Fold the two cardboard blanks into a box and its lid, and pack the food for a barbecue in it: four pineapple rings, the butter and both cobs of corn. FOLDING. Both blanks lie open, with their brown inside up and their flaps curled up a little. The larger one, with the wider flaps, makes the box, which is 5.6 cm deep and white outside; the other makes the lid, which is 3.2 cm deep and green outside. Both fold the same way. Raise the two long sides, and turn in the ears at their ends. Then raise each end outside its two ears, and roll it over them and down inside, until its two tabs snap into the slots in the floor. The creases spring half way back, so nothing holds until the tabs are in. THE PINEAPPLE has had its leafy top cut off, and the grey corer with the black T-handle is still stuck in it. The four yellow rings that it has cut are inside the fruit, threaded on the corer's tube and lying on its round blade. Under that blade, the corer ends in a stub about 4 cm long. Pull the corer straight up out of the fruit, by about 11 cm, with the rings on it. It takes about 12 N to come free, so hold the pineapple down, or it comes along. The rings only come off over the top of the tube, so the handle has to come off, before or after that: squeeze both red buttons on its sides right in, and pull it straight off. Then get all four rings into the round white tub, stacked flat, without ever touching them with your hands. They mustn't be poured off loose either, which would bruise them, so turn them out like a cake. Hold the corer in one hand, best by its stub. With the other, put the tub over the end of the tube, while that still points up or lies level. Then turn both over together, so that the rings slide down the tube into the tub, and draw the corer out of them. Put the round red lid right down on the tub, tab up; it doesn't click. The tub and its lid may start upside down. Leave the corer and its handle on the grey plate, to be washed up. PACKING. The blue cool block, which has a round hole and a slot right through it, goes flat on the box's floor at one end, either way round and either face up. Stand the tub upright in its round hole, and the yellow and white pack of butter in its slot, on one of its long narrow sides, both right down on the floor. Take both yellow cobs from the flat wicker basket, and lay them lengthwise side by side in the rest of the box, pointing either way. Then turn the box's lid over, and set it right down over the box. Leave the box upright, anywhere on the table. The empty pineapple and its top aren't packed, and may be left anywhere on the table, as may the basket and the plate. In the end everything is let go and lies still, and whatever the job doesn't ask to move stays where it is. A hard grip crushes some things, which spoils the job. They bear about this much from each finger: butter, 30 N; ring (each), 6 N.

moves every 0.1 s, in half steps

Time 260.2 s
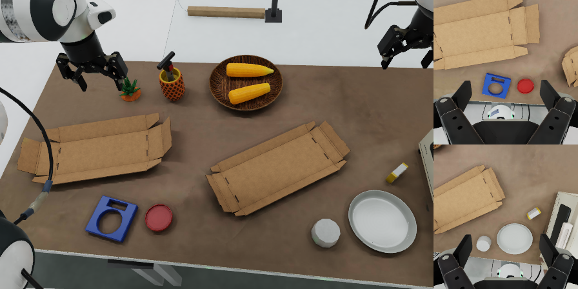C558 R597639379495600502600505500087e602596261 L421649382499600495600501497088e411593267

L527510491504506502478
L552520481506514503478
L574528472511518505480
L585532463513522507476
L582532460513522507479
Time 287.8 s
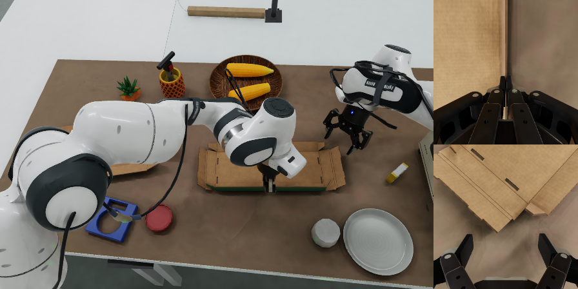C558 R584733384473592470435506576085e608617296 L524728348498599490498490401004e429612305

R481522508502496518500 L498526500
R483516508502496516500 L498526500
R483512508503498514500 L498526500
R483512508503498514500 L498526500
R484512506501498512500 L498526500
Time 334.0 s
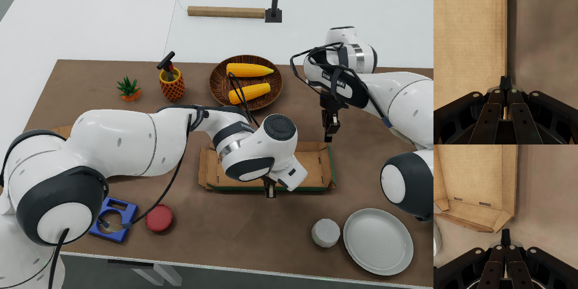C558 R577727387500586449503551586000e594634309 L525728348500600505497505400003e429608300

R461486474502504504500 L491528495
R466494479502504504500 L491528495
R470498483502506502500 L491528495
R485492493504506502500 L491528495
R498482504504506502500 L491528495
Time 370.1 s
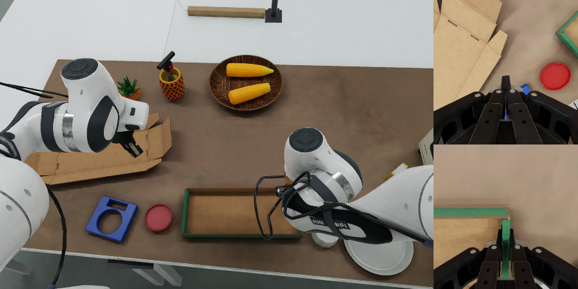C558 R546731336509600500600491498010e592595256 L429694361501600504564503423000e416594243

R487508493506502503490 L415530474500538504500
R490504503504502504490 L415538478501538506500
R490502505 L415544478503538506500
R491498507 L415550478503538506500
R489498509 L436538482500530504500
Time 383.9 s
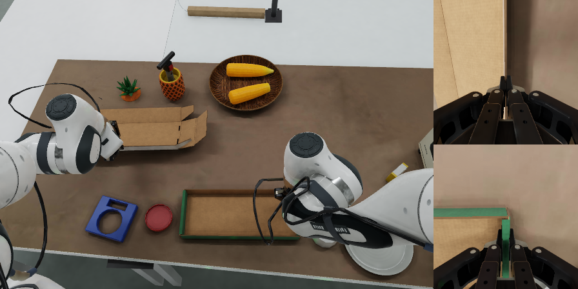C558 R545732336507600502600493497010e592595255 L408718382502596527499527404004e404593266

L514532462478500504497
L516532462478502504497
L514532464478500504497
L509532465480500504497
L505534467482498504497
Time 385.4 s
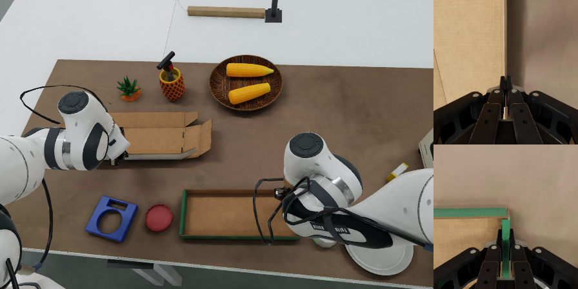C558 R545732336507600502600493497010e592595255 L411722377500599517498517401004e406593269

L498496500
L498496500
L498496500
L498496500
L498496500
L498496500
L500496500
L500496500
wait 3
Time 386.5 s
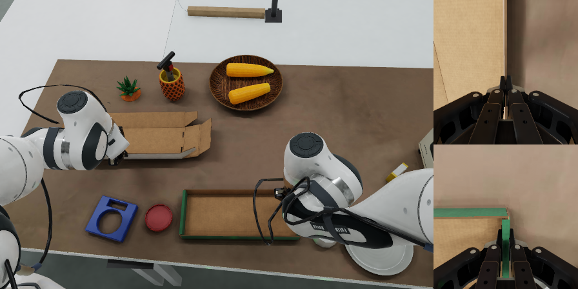C558 R545732336507600502600493497010e592595255 L411722377500599517498517401004e405593268

hold
hold
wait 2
R500500500500500500514 L529502489
L558502482498500500497
L584502475
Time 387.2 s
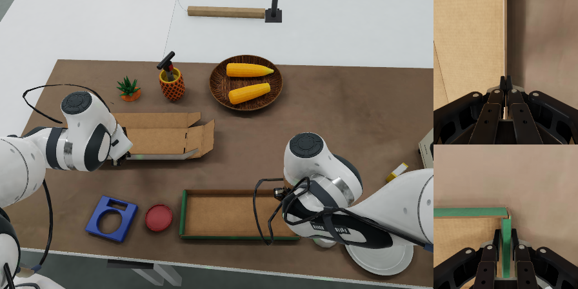C558 R545732336507600502600493498021e592595255 L415722376500599517497517402004e406593268

R500500500500500500495 L568500479
R500500502500500500504 L572500479496500498497
L574500476
R500500502500500500513 L588500473
L568502479
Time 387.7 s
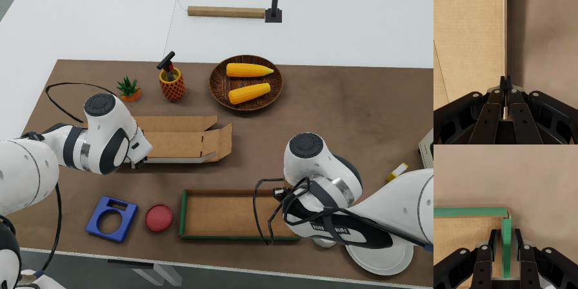C558 R545732336507600502600493498027e592595255 L428722373500599516496516401004e407593266

L572502479
L574502476496498498497
L588502473
L568502479
R500470502 L573500483496498500497
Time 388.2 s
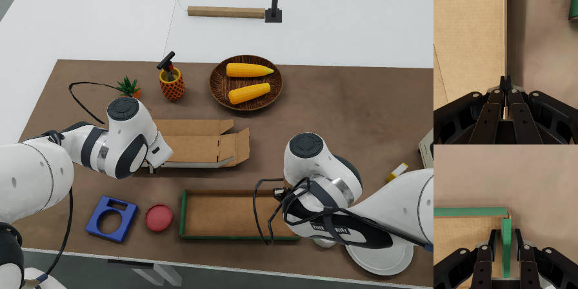C558 R545732336507600502600493498027e592595255 L442722369500599515495515401004e409593266

R500440502500498500500 L577500484
R502412502 L591500485494498501497
R502422498 L573502491
R504436502496488500512 L578506492
R506454503492478501512 L584510496494498499497
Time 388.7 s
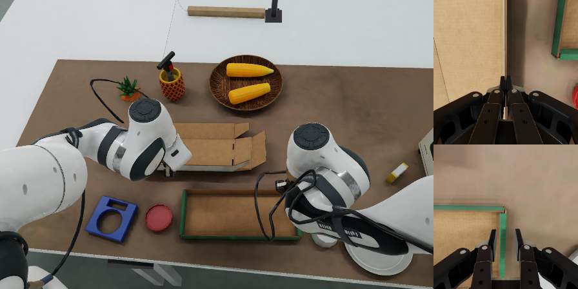C558 R546722338507600505600493500027e595593249 L454720365500599514495514401004e411593266

R509464507490470501512 L596510492494498499497
R507476505490478501500 L580512496494496499497
R505478508490478501512 L586514497492496499497
R505476508490474501512 L590514497490496499497
R507472511490470501511 L604514496490496497497
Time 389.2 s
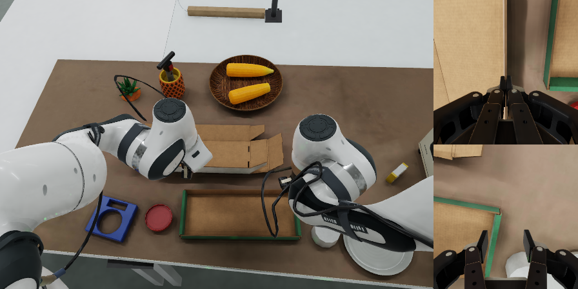C558 R548717341507600505598492519051e596593247 L468720363499599512494512401004e416594269

R505476508490478501500 L584514498492496497497
R507476509490476501509 L588516497492496497497
R507476509490474503509 L594516498490496497497
R509474513490470503509 L606514497490494497497
R505478508490478503500 L588516499490496499497
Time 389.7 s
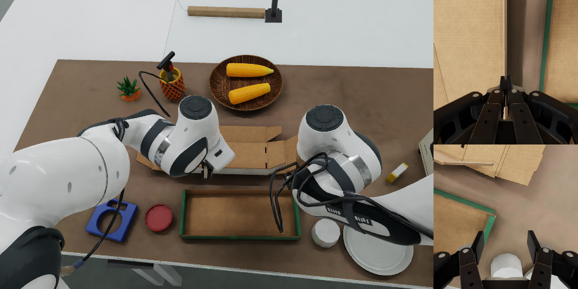C558 R551714344506600505593493536060e597593247 L483720361500600510494510401004e422595272

R505480510490476503500 L592518499490496499497
R505480510490474501500 L596518498490496499497
R509480513490470501500 L608518495490496497497
R505484510490478503500 L588518497492496497497
R507484511490476503500 L592520497490496497497
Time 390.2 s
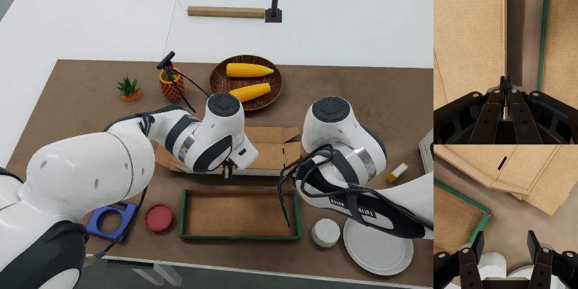C558 R553711347505600505586493551060e598593247 L497720360499600507494507400004e428598277

R507486511490474503500 L596520496490494497497
R508486515490470503500 L608518495488494497497
R505488512490478503500 L590520495490496499497
R508490515490472503500 L564522498492496499497
R510490521490462503500 L540522500494496499497
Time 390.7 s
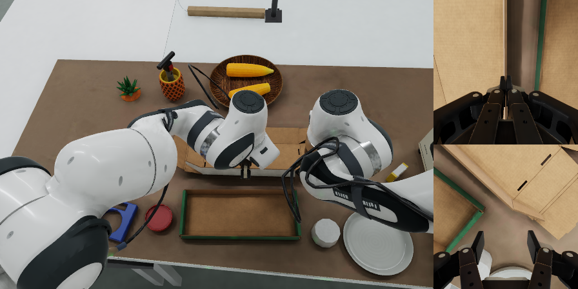C558 R555709349504600505575494566060e598593247 L509720359499600505494505400004e434600280

R513492527490454503500 L524526502494496499497
R515496533490452503500 L520532502494496497497
R514502535490450503500 L518538502494496497497
R512508537490448503500 L518542502494496497497
R512512539490448503500 L519546504494496497497
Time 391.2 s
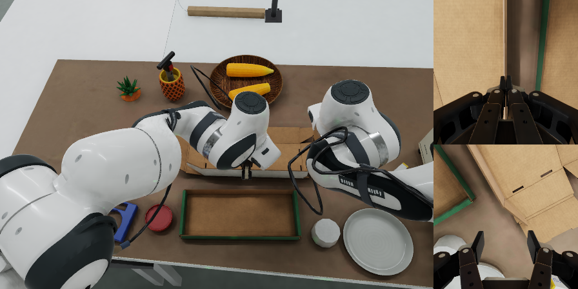C558 R560708354503600504549495587060e598593249 L509722359498600504494504400004e436601281

R510516541490448505500 L521546508496496496497
R508520541492450505500 L521540508496496496497
R506522542492456505500 L521532508497496494497
R502520538494464505500 L519532506497496494497
R495516531496476504500 L519532506497496494497
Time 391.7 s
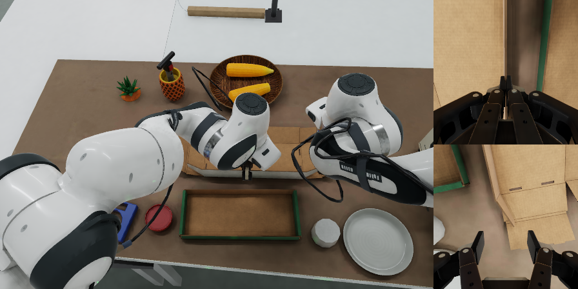C558 R564710358503600502524497597060e598594254 L509724359498600504494503400004e436602282

R493514529497480506500 L519532506497496494497
R495512527497480506500 L519532506497496494497
R497514526497480506500 L519532506
R499514528497478506500 L517532504
R497514528497480506500 L517532504
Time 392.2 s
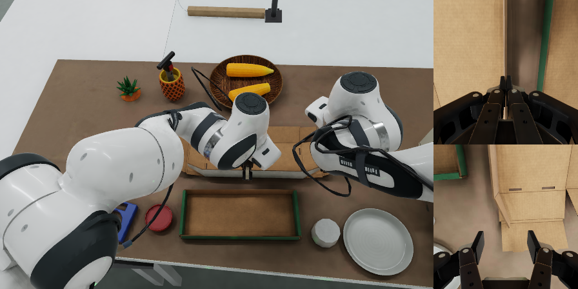C558 R566712361502600502509498600060e597594256 L509724360499600504495503400004e436602282

R494512525497488506500 L517532504
R490510521496494504500 L517532504
R488508517496498504500 L517532504
R487506515 L517532504
R487506515 L517532504
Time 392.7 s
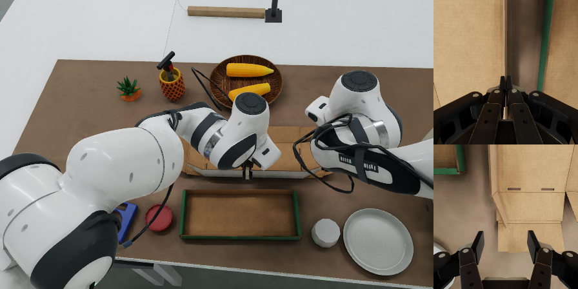C558 R566713362502600501505499600060e597595258 L509724360499600504495504400004e436602282

R487504513 L517532504
R489504513 L517532504
R493504509 L517532504
R496504502 L517532504
L515532505
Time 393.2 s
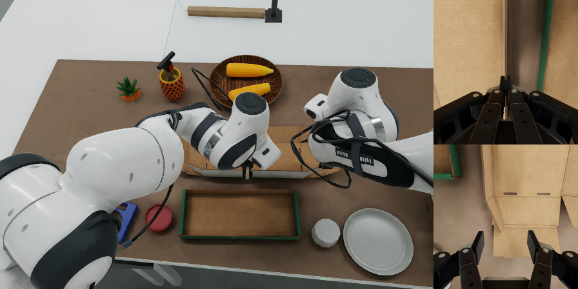C558 R565714364500600500505500600060e596596260 L509724360499600504495504400004e436602282

R500498496 L515532505
R499496494 L515532505
R501496494 L515532505
R501496494 L515532505
R501496494 L515532505
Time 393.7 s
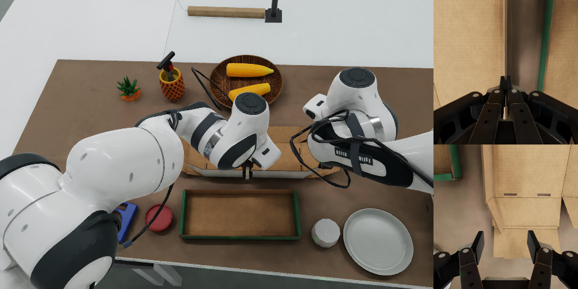C558 R565714364500600500505500600060e595596261 L509724360499600504495504400004e436602282

R502496496 L515532505
R502496496 L515532505
R502496498 L515532505
R502496498 L515532505
R502496498 L515532505
L515532505
L515532505
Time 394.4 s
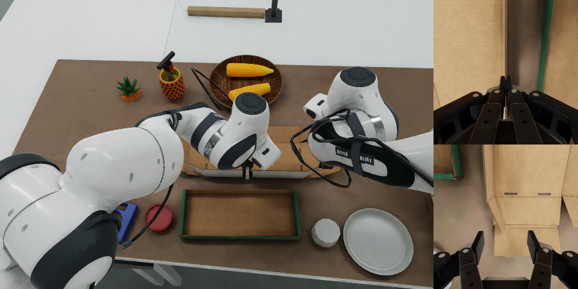C558 R565713364500600500505500600060e596596260 L509724360499600504495504400004e436602282

L515532505
L515532505
L515532505
R498532498 L515532505
R494562497 L515532505
R494566499 L515532505
R491580513 L515532505
R488586525504502502500 L515532505
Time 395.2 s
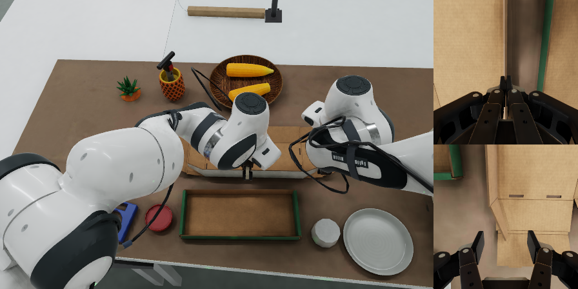C558 R565719362501600498504502600060e595596262 L509724360499600504495504400004e436602282

R487568548504502502500 L515532505
R484548564 L515532505
R476526577 L515532505
R467514588 L515532505
R485482588492502503500 L515532505
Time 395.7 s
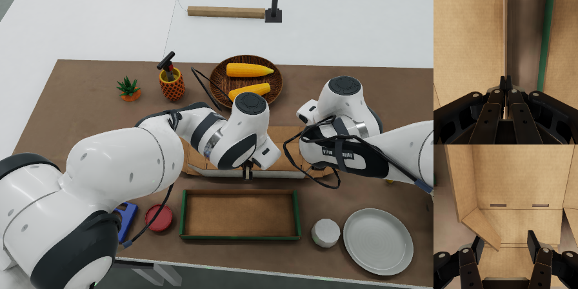C558 R562726370500600499505501600060e592600272 L510724360499600504495504400004e436602282

R509456586478502502500 L515532505
R522456596472500503500 L515532505
R523468610472500503500 L515532505
R515494605476498500500 L515532505
R507514608476498500500 L515532505
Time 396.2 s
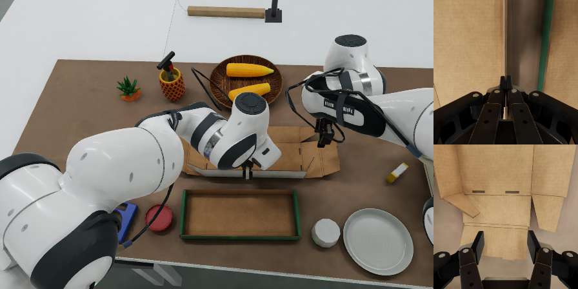C558 R567716383498599484506516598060e591607283 L510724360499600504495504400004e436602282

R503522612474498501500 L515532505
R503522606478498500500 L515532505
R502552584482500500500 L515532505
R500584556486500499500 L515532505
R497594534488500499500 L515532505
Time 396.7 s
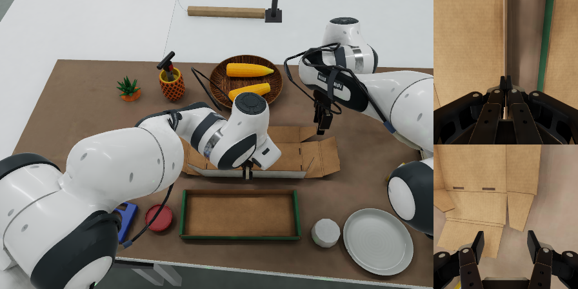C558 R569719394498596473506528596060e590620299 L510724360499600504495504400004e436602282

R495570507492498499500 L515532505
R494538484 L515532505
R495510468 L515532505
R495496454 L515532505
R497488446 L515532505
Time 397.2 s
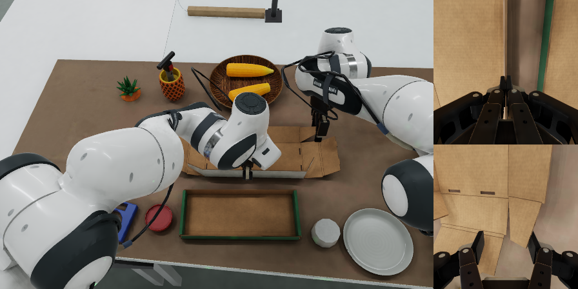C558 R568726391498595468505533594060e589623301 L510724360499600504495504400004e436602282

R494484444 L515532505
R488482445 L515532505
R485484447 L515532505
R475488454506502497500 L515532505
R468490463506504497500 L515532505
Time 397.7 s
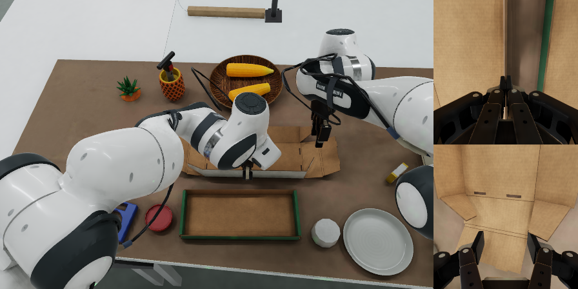C558 R566721384497594467503533594060e590616295 L510724360499600504495504400004e436602282

R493488487506492503506 L515532505
R519486506507478511506 L515532505
R544484522510466519511 L515532505
R557482528508460523506 L515532505
R553488529509458525513 L515532505
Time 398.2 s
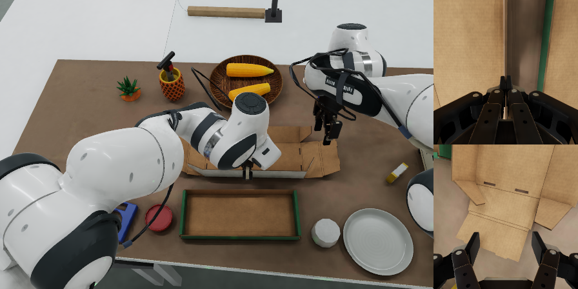C558 R569716383495595468486531594070e592613292 L510724360499600504495504400004e436602282

R543494530511456525509 L515532505
R531502529511454525508 L515532505
R525506528513454525500 L515532505
R523510530513454525507 L515532505
R523512532513454525507 L515532505
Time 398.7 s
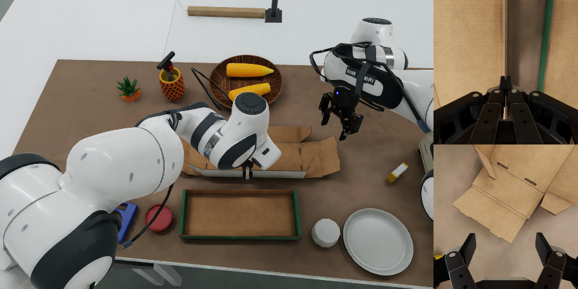C558 R578714386487595470452521585082e598613292 L510724360499600504495504400004e436602282

R522524534513456525507 L515532505
R520536536513460527500 L515532505
R507568531509472527500 L515532505
R499594528505484528500 L515532505
R494590525502492520500 L515532505
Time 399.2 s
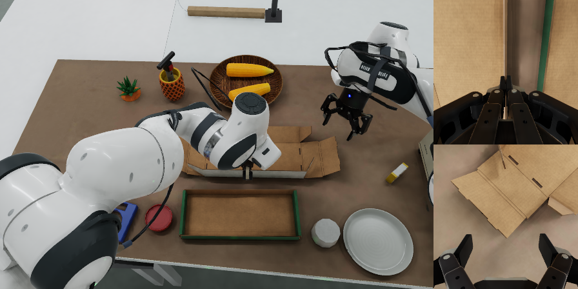C558 R581718388478593470433508574086e602615294 L510724360499600504495504400004e436602282

R490598523500496518500 L515532505
R488602521500496520500 L515532505
R488582521502498516500 L515532505
R472558525503500510500 L515532505
R454534527 L515532505
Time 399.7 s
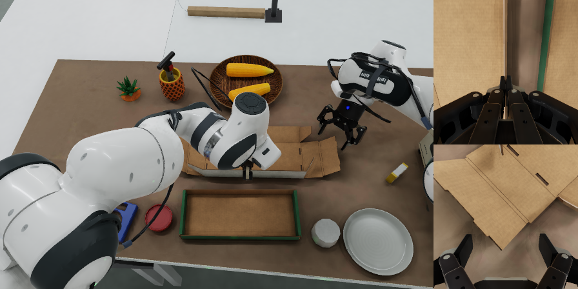C558 R579732388469589468431502572086e605621300 L510724360499600504495504400004e436602282

R447502532 L515532505
R447482533 L515532505
R453472537 L515532505
R455466535502506496500 L515532505
R457470536498518496500 L515532505
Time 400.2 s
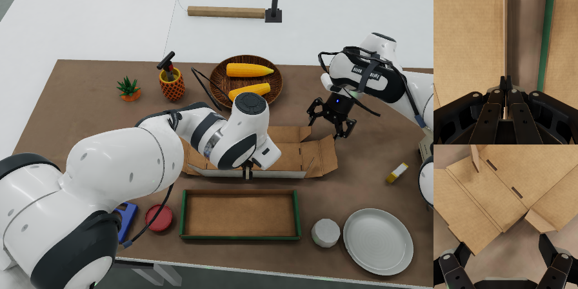C558 R571727392467590470429498571086e603622301 L510724360499600504495504400004e436602282

R456474539498528496500 L515532505
R467502531489530489500 L515532505
R478530522480528482500 L515532505
R487550515478520480500 L515532505
R493564515480512480500 L515532505
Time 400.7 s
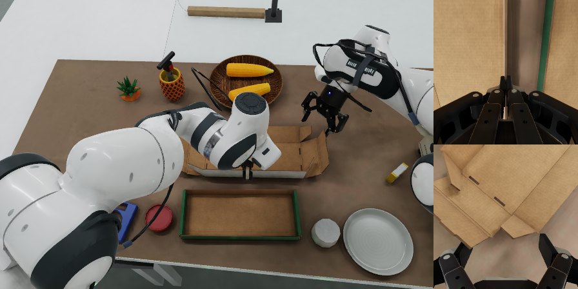C558 R564724394466588468440506580086e601624303 L510724360499600504495504400004e436602282

R500566516484506482500 L515532505
R504556516486504483500 L515532505
R504546516495498486500 L515532505
R501540514499492490500 L515532505
R497538510503488492500 L515532505
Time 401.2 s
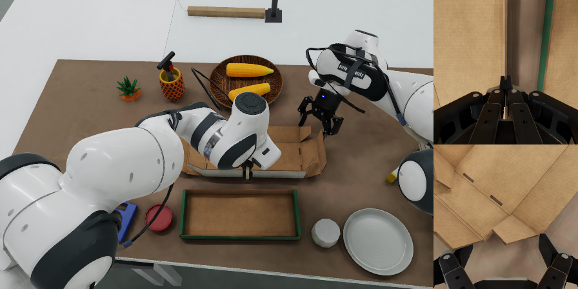C558 R563729395468588463440511579086e600630307 L510724360499600504495504400004e436602282

R495536509505484493500 L515532505
R495536507505484493500 L515532505
R494536505503488494500 L515532505
R494536505503492494500 L515532505
R494536505501494494500 L515532505
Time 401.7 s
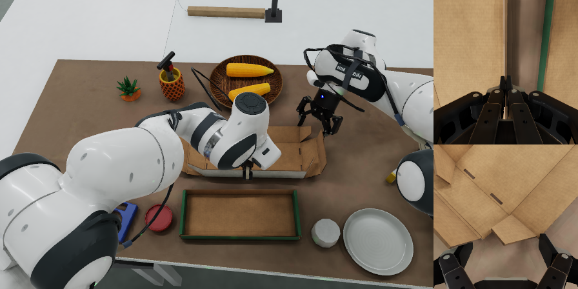C558 R563730395470588464436509576086e599630307 L510724360499600504495504400004e436602282

R494536505501496494500 L515532505
R496536502501496494500 L515532505
R496532502501496494500 L515532505
R496526498 L515532505
R495516492 L515532505
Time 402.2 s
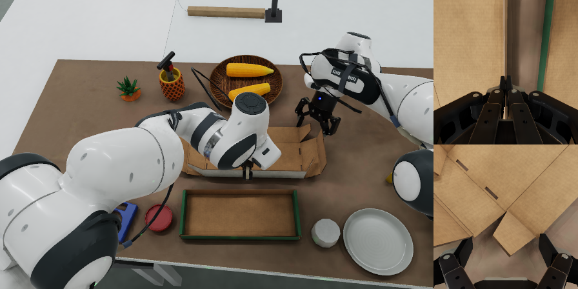C558 R563733397472590465435509575086e598632308 L510724360499600504495504400004e436602282

R497508490 L515532505
R497504488 L515532505
R497502488 L515532505
R497502488 L515532505
R499502490497506494500 L515532505
R501500494499512488500 L515532505
R506500495502520484500 L515532505
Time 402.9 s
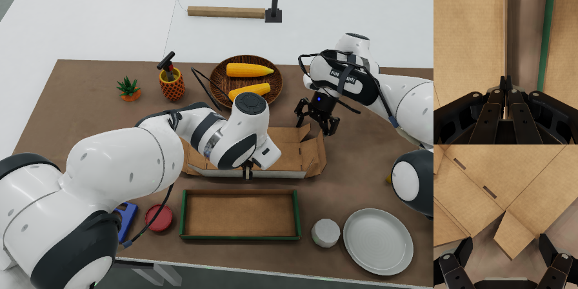C558 R563734397473590466436510576086e598632308 L510724360499600504495504400004e436602282

R508500497504524479500 L515532505
R514496499506526477500 L515532505
R522488502508530477500 L515532505
R522490500506524483500 L515532505
R520490498505518487500 L515532505
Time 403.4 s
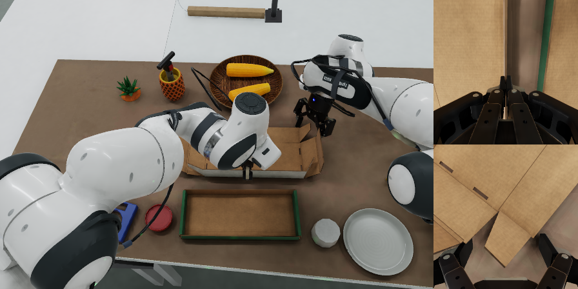C558 R562735398478593470445514582086e595630307 L510724360499600504495504400004e436602282

R520490496505514491500 L515532505
R520490496503512494500 L515532505
R519490494503510494500 L515532505
R519490494503510494500 L515532505
R518490494503508494500 L515532505
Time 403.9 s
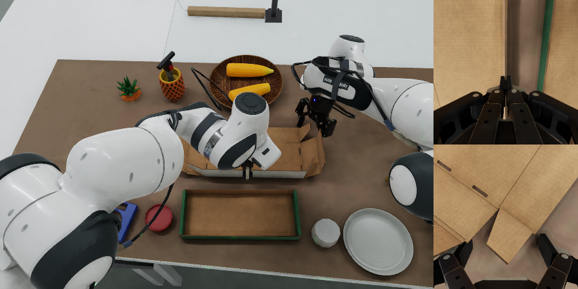C558 R564735398479594472448514584086e595629306 L510724360499600504495504400004e436602282

R512490495502506496500 L515532505
R504490496 L515532505
R500494498 L515532505
L515532505
L515532505
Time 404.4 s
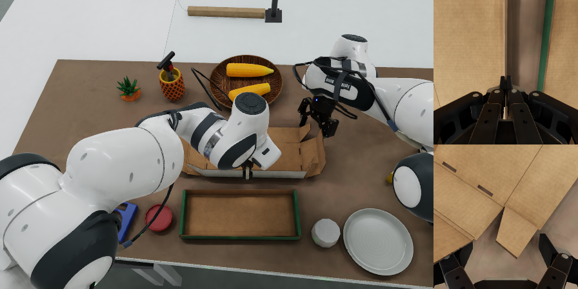C558 R565733397480594473450515586086e595626304 L510724360499600504495504400004e436602282

R498504504 L515532505
R498504504 L515532505
R498502504 L515532505
R498502504 L515532505
R498502504 L515532505
R498502504 L515532505
R498502504 L515532505
R500502504 L515532505
R500502504 L515532505
R500502504 L515532505
R500502504 L515532505
R500502504 L515532505
R498502504 L515532505
R499500506 L515532505
R500500504 L515532505
L515532505
L515532505
